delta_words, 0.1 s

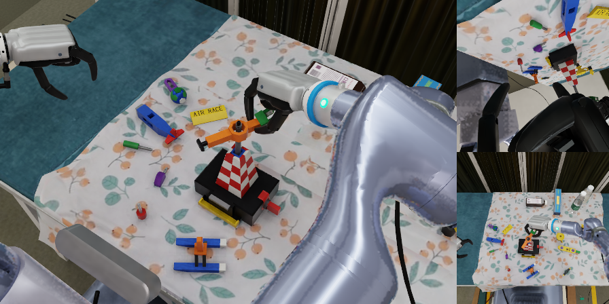R 43 622 486, -65 71 -28, -41 0 91, 14, tips -35 77 126, -36 114 133, -33 84 80, -50 84 71, -68 90 65. L -282 657 611, 54 67 -51, 81 -25 53, 55, tips 47 53 130, 50 128 138, 39 83 80, 54 84 68, 70 91 59. Camera 822, 0 82 57, 100 0 0

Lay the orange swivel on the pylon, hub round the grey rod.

R left 1 down 21 away 1 tipaway 0 close 14t500500500 L right 0 tipaway 0 open 5t500501500i500500500m500500500
